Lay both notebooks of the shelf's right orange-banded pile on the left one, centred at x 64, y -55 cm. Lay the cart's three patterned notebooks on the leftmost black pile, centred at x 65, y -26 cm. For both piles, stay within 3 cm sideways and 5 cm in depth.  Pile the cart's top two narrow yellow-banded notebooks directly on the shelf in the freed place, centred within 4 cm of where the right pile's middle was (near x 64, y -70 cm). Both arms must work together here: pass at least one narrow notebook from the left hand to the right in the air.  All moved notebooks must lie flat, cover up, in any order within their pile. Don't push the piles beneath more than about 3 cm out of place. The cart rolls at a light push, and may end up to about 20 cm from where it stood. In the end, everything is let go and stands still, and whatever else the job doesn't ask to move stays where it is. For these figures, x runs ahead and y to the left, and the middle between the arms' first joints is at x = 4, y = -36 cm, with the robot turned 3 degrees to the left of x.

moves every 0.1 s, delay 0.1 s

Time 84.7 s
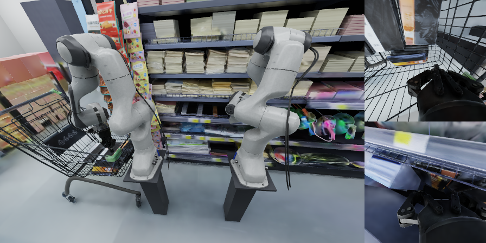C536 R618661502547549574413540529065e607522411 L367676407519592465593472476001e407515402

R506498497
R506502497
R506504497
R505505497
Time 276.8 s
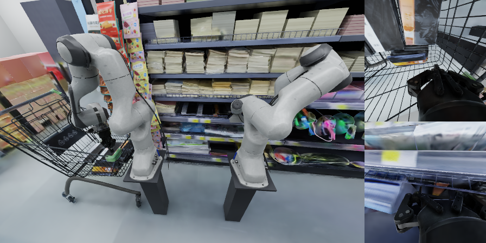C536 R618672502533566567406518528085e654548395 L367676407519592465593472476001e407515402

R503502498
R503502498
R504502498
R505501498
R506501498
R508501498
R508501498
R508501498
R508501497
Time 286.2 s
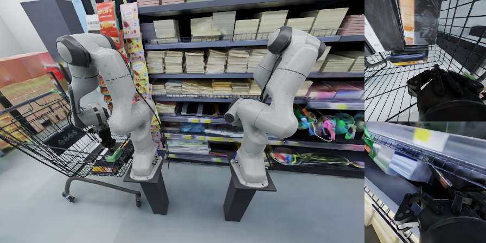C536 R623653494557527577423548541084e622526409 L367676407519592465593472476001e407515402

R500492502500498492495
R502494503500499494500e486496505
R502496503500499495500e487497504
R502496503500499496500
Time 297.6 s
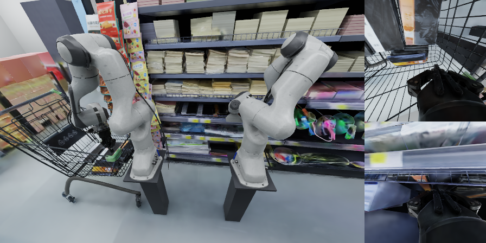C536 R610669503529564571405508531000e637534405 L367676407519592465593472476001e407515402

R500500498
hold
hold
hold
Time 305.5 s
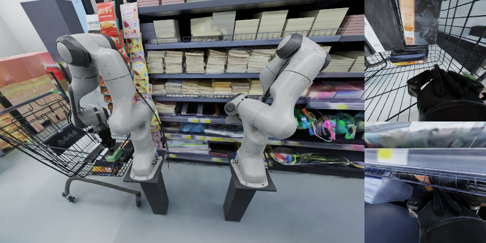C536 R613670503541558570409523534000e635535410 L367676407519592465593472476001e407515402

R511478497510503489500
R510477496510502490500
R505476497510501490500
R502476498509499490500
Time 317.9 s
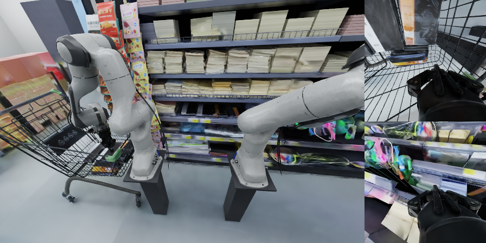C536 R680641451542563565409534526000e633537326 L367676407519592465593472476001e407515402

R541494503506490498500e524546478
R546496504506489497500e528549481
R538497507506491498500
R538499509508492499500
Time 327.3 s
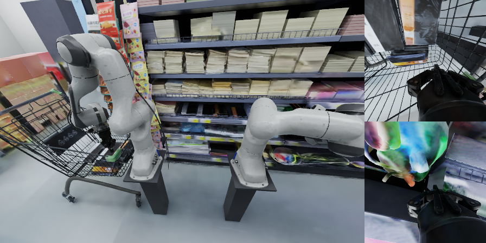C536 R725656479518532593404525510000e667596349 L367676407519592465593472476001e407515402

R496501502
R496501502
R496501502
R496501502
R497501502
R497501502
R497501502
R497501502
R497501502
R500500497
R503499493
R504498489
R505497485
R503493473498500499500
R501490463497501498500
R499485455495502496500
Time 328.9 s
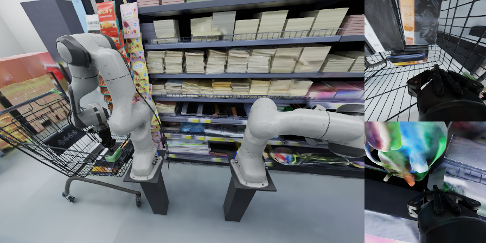C536 R724655475517531593404525510000e665595344 L367676407519592465593472476001e407515402

R498482451493504494500
R495480449489506493500
R493480448487507493500
R492483453486507494500
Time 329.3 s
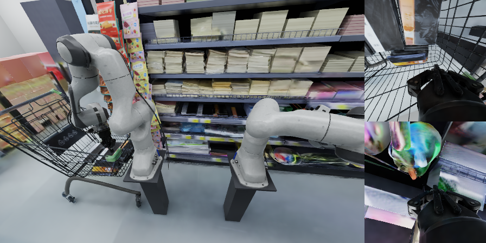C536 R720648465522533592406531511000e660589332 L367676407519592465593472476001e407515402

R484486457484507495500
R477489462483507496500
R471489464482508497500
R466493469482510499500
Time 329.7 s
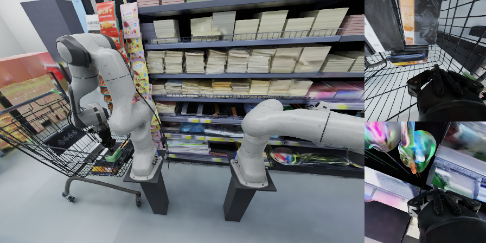C536 R712642459526540588407536511000e653580321 L367676407519592465593472476001e407515402

R464497472482511501500
R462500475483513504500
R475503478487512504500
R476504481489513505500
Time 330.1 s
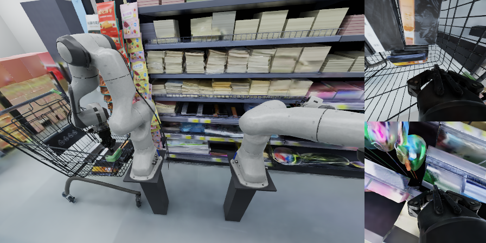C536 R696639456531551580408538511000e644569314 L367676407519592465593472476001e407515402

R476505483490514506500
R472505485490515507500
R483505485492513506500
R482507487493513506500
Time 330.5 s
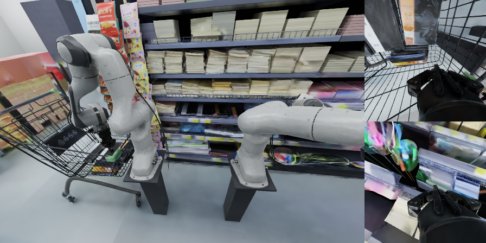C536 R685638456534556575408536514000e639564311 L367676407519592465593472476001e407515402

R481508488495514506500
R475508492495516507500
R484507491497514506500
R483507494498514506500
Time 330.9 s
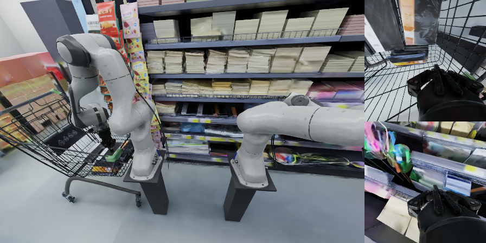C536 R673639457537561570408534519000e636562309 L367676407519592465593472476001e407515402

R483508497498515506500
R478508501499516507500
R486505500500514506500
R485505504501514506500
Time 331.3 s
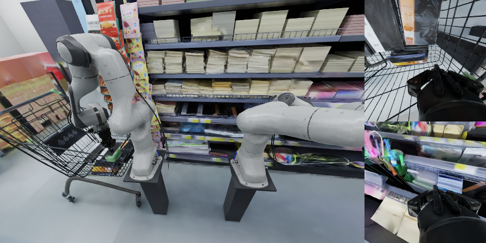C536 R662640459540564566408530526000e636562309 L367676407519592465593472476001e407515402

R484507507501514506500e514501511
R478508511501515506500e521500518
R485507511501512505500
R484507512501511504500
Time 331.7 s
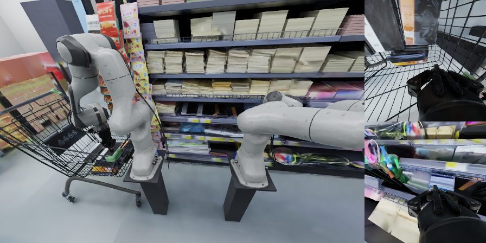C536 R651641461542566563409527532000e639562312 L367676407519592465593472476001e407515402

R484508513501511504500
R479509515501511504500
R487507512502509504500e523494529
R485507514502508501500e524489537
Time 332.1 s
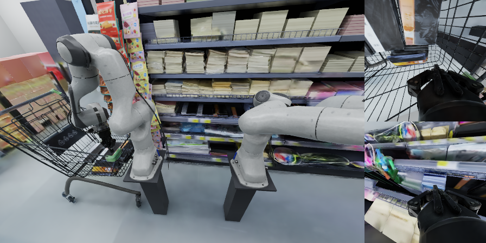C536 R640643466543566562410525535000e647563320 L367676407519592465593472476001e407515402

R485509514501507498500
R479511515500506495500
R487510513500506496500
R486511516501505495514e521474562
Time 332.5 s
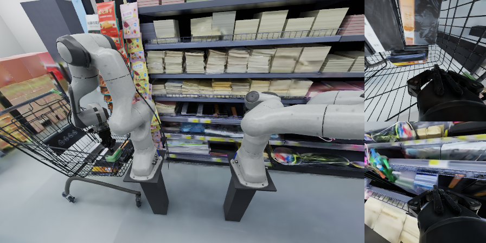C536 R630644469544565561411528535000e653562330 L367676407519592465593472476001e407515402

R487512517502505494500e518471571
R483513519502505493500
R490511517502505494493
R488511520504506496520
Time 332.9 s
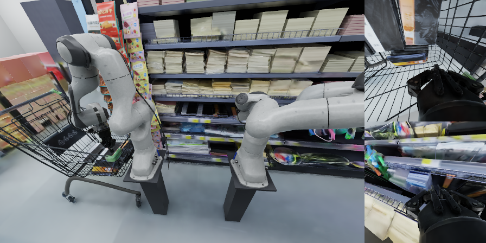C536 R620646473547562562412532534012e660559347 L367676407519592465593472476001e407515402

R487513522506507498522e502480575
R485516524506507500527e499484579
R492515522505507500518
R504516527505506501540
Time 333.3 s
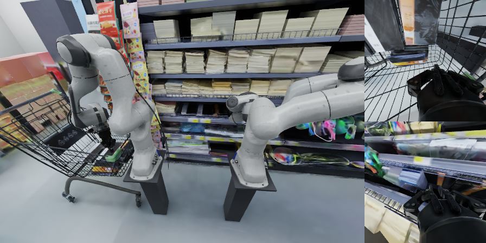C536 R608649478547559566412531535034e663557367 L367676407519592465593472476001e407515402

R515518529505506502532
R522519530505507503531e491487533
R522517526505506502521e489485528
R521515525504505503531
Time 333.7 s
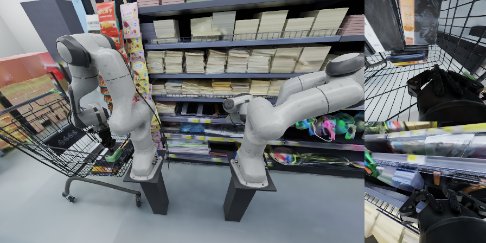C536 R608652482547558566412529538062e663556375 L367676407519592465593472476001e407515402

R521512524504504502521
R523511523503504503518e487479515
R523511521503503503512e486478514
R523510520503503502500
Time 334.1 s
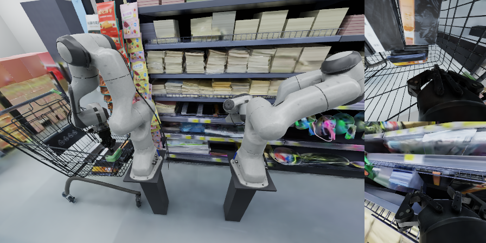C536 R609655485546558567411526538084e661554379 L367676407519592465593472476001e407515402

R523509520503503502500
R522509520503503502500
R521507518503504502500e488482514
R520506516503504501500e488483514
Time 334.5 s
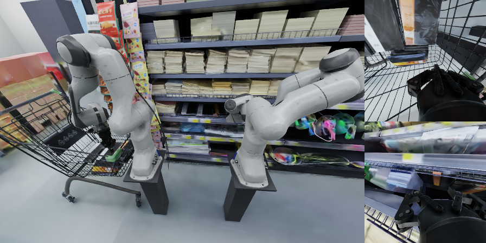C536 R611656487544558568411525537084e660552380 L367676407519592465593472476001e407515402

R519505514503504501500
R518504513502504501500
R518504512502504501500
R518504512502504501500
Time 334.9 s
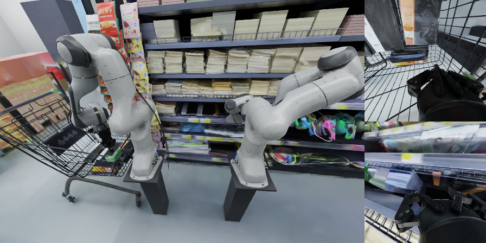C536 R612656488545558568411524538084e659550381 L367676407519592465593472476001e407515402

R516503511502504500500
R510502508
R504501504
hold
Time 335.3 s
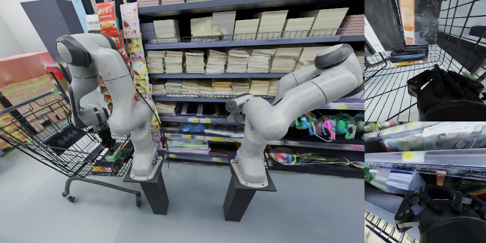C536 R616657491547556568412524541084e658548383 L367676407519592465593472476001e407515402

hold
R499500498
R499500498
R499500498
R499500498
R499500498
R499500498
R499500498
R500500498
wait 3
R501503504500499502500
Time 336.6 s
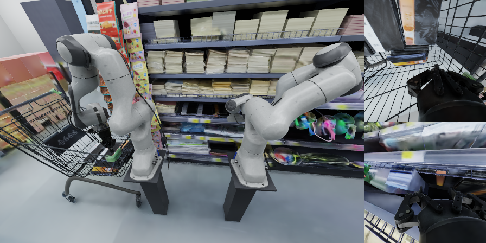C536 R615657491547556568412524541084e657548384 L367676407519592465593472476001e407515402

R501507510499498502500
R501511515499497503500
R502514519499496503500e498502513
R502516522498495503500e497502517
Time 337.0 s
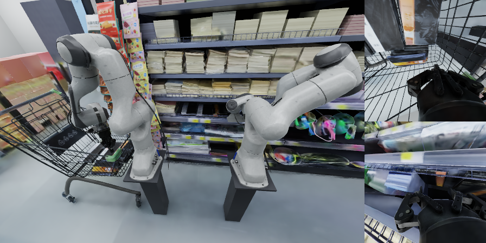C536 R616659492545558568411521540084e658548384 L367676407519592465593472476001e407515402

R501517523498494502500
R500515523498494501500
R500514522498494500500
R500513519498495500500e494499520
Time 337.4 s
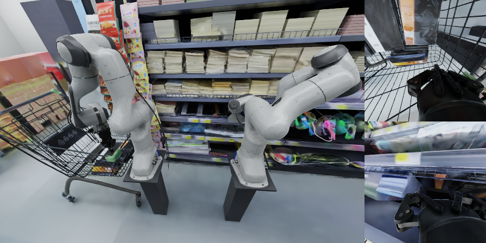C536 R617664496540562568409518537084e658549386 L367676407519592465593472476001e407515402

R499511517498495500500e494498519
R499510515498495499500
R500509515498495499500
R501508514498495498500
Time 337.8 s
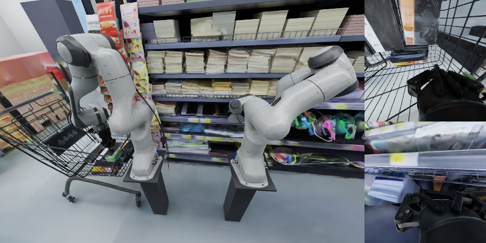C536 R616667498537564567408517535084e657550389 L367676407519592465593472476001e407515402

R501508513498495498500
R501507512498496498500e492495515
R500507511499496498500e491494515
R500506510499496498500
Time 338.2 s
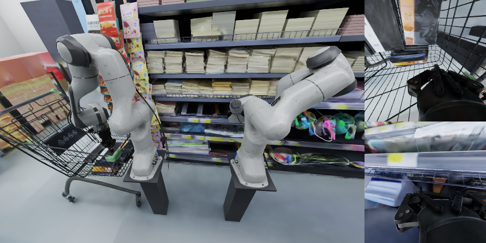C536 R617669499535565567407517533084e657551390 L367676407519592465593472476001e407515402

R501505509499496498500
R502503509499497498500
R502503509499497498500
R503503509499497497500
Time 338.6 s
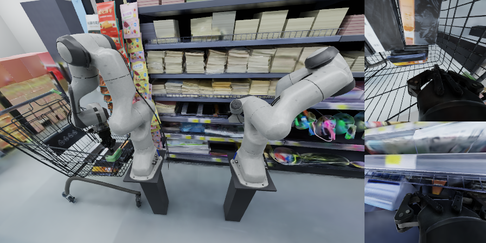C536 R617671499534566566407516532084e657551391 L367676407519592465593472476001e407515402

R503503508499497497500e489489513
R503503508499497497500e488489513
R503502508499496497500
R504500508500497497500
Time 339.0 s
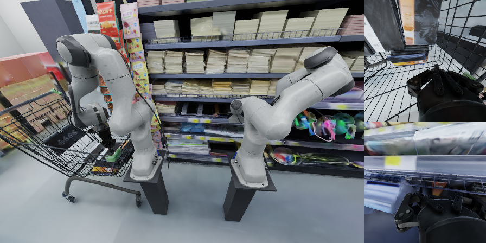C536 R617672500533567566406517531084e657551392 L367676407519592465593472476001e407515402

R506500507500497498500
R506501507500498498500
R507501506
R507501506e490489510
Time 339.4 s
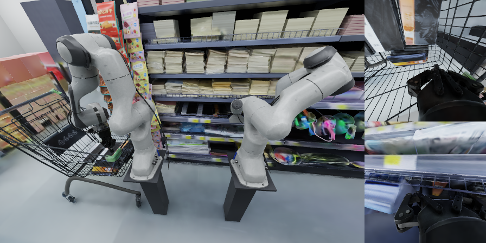C536 R617672500533567566406516530084e657550392 L367676407519592465593472476001e407515402

R506501506e490489510
R506501505
R506501505
R506501505
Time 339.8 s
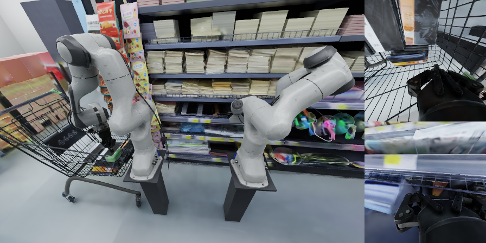C536 R618672500532567566406517529084e656549393 L367676407519592465593472476001e407515402

R505501505
R504502504
R502502502
R501502500
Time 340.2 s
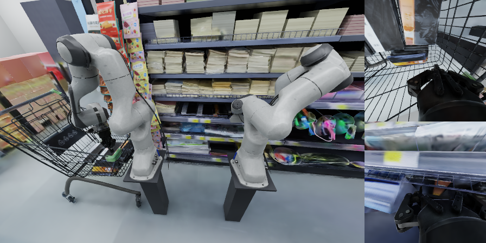C536 R619672502534566567406519528084e654547394 L367676407519592465593472476001e407515402

R500500500500500500500
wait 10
R500501499
R501502499
R502502498
R502503498
R503503498
R504503498
R505503497e501499497
R506503497499500502500e500498497
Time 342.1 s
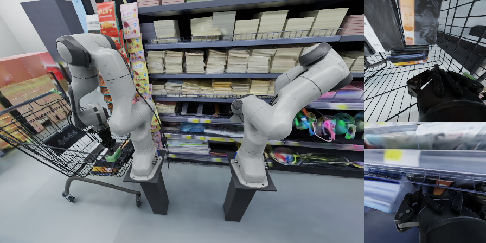C536 R619671502534566567406519528084e653547395 L367676407519592465593472476001e407515402

R507503497
R508503497
R509502496
R510502496
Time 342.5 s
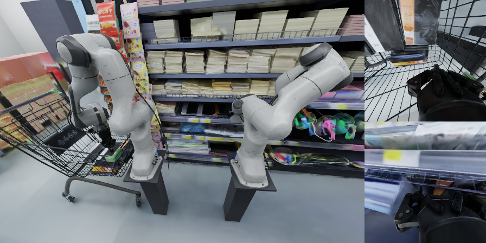C536 R619672502532567567406518528084e654547394 L367676407519592465593472476001e407515402

R511502496
R512502495500501500500
R512502495
R512502495e497494498
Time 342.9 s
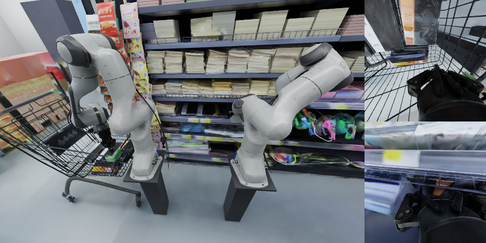C536 R619672502531567568405517528084e654547394 L367676407519592465593472476001e407515402

R512501495e497494498
R512501495
R512501495
R512501495
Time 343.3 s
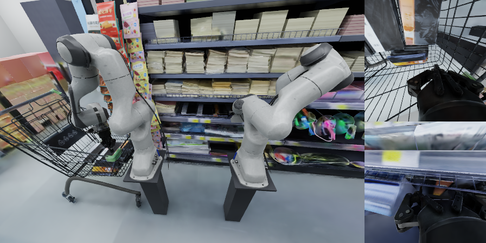C536 R620672502531567568405516528084e654547394 L367676407519592465593472476001e407515402

R512501495499502498500
R512501495499502498500
R512501495499502498500
R512501496499502498500
R512501496499502498500
R512501496499502498500
R512501496499502498500
R512500495499502497500
R513498495500502497500
R512496494501503496500
R512493494502504495500
R512489494504506493500
R512485493506507490500
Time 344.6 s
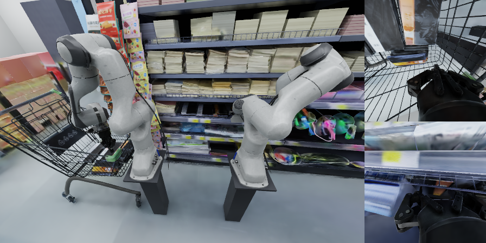C536 R620672502531567568405515529084e654547394 L367676407519592465593472476001e407515402

R512479494508506487500e480477508
R511475496509505485500e475472510
R511470499510503482500
R510466501511502480500
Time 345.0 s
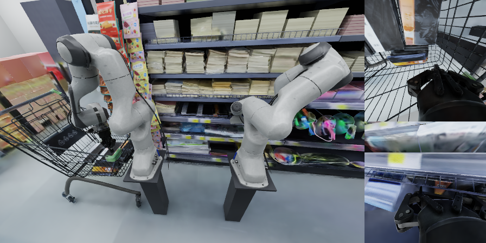C536 R620669500540559570409523533084e651544396 L367676407519592465593472476001e407515402

R511464502510500478500
R511463502510500477500e458464520
R510463502508499475500e454464522
R508463503508498474500
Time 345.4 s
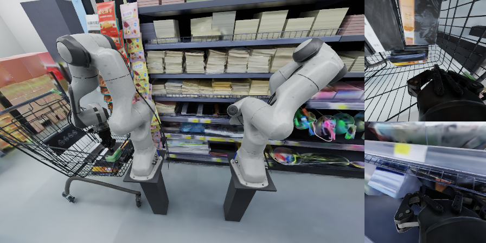C536 R620664500548548574413538532084e644540401 L367676407519592465593472476001e407515402

R506464503506497472495
R503466502504497471495e451473524
R500470502501495470482e452477525
R500472503499495469486
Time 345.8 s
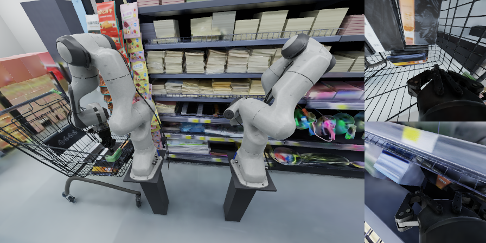C536 R618659500553535577422556528074e635535409 L367676407519592465593472476001e407515402

R499475503497495468471
R503477502497496468481
R502482502494496469470e465492519
R494487503492495471476e465493518
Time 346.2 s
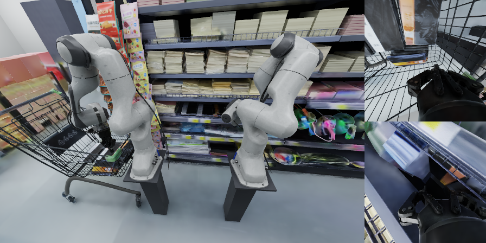C536 R620656500557525578437575522049e628533414 L367676407519592465593472476001e407515402

R489487505490494472474
R490490504488494473483
R494493503486495474482
R496494502485495474488
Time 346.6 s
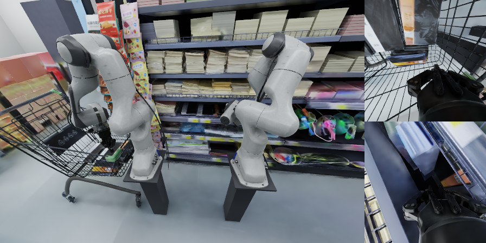C536 R619655501557520579457590508021e621532418 L367676407519592465593472476001e407515402

R497495503484495475494e475491504
R495494504484495476500e475490503
R494494505484494477500
R494495505484494477500
